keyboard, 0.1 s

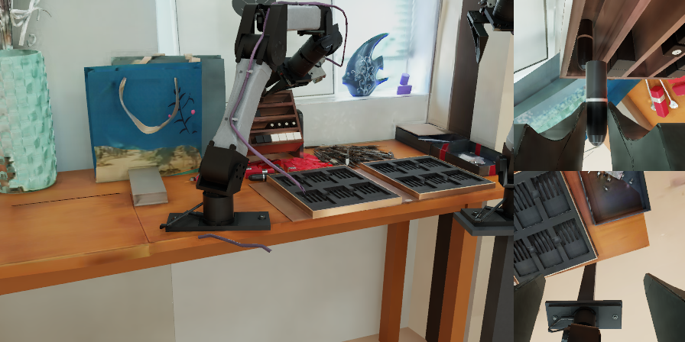R 575 139 1310, -2 87 48, 100 1 2, 87. L 28 238 1422, -55 68 48, 47 73 -50, 17. Camera 444, 0 31 95, 100 0 0

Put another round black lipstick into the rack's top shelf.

L> a1 w2 x3
